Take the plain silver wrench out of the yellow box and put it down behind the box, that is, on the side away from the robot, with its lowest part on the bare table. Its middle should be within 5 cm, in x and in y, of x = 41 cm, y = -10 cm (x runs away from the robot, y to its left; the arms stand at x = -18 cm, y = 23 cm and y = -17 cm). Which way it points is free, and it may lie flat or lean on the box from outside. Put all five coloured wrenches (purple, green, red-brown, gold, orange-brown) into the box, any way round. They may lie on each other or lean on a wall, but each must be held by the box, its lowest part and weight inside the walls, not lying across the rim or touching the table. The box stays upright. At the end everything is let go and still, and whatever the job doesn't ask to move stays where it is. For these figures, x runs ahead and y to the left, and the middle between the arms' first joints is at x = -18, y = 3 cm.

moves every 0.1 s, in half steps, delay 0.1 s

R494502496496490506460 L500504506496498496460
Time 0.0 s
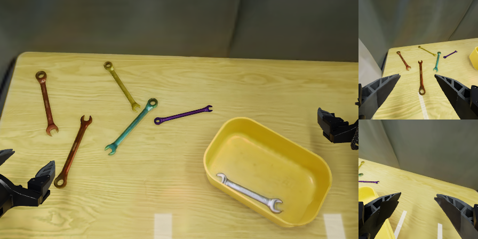C563 R582669342479559578596497528080e572662225 L433669314522559578596500472079e439655192

R491504491491482509460 L497506514491496489460
R491504487483470513462 L494510530485492483462
R483506483477458519481 L489516541487490479481
R498502494487474509493 L494506532489494487492
R495504492484470505500 L491514542479488491500e311402516
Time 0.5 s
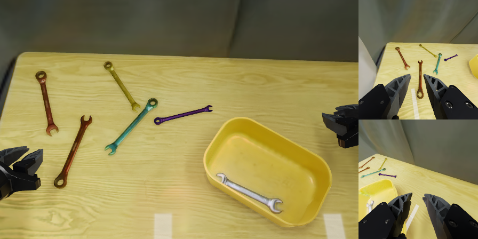C563 R578670338455563563586513549029e586657230 L432671320526562574596486478027e434656201

R473508480473452508500 L486532555465484490500e294386557
R481508481470444502500e608416565 L483554575452476493500e310388612
R477510482468444500500e614388572 L472568588444470500500e346400654
R479514477467442490500 L464576596439466512500e386414685
R482518475469440484500 L454578597438466522500e427428702
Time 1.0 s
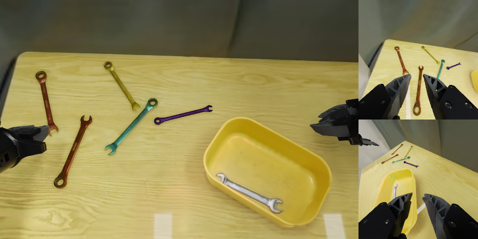C563 R570672332431570519555533577029e606640244 L433674333525569568596476489027e410645213

R474514472473438478500 L448570597440466530500e468440706
R470514468474434472500e502352620 L448556597446468535500e507452701
R455518453481432461500e483370609 L460536592456472529500e534460679
R446524440485428451500e468390598 L478520585469478520500e550464648
R434530432503462452500e500426536 L490514565479484509500
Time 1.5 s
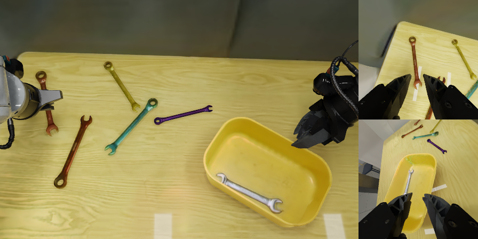C563 R559677324445580475522542588029e613616262 L425688353497593537598495520027e407635251

R424532429521498461500e528466478 L491514550484486503500
R446528436525526480500 L492510534488490499500
R461526451526542494500 L494506524492494499500e511464541
R475528460520540499500 L495502514e498470524
R480532463514532499500 L494498506
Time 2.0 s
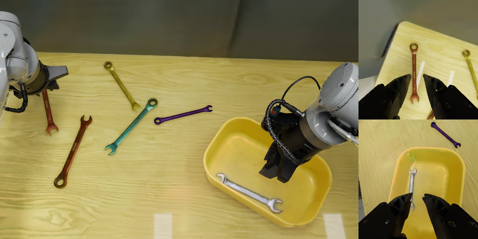C563 R545684313463593497543520588029e618611258 L424691362493596525596499528027e415629268

R493532478508520497500 L494498500
R497530482502508498500
R499518492 Le488478503
R498506496e502492500 Le488478505
Re502490502 L494496502
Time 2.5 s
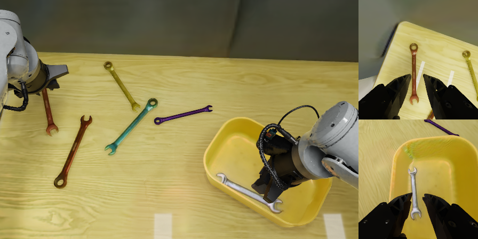C563 R543690309464593507554515583029e620612252 L424691363493597525596500529027e414626269

hold
L502502500
L500504498
hold
hold
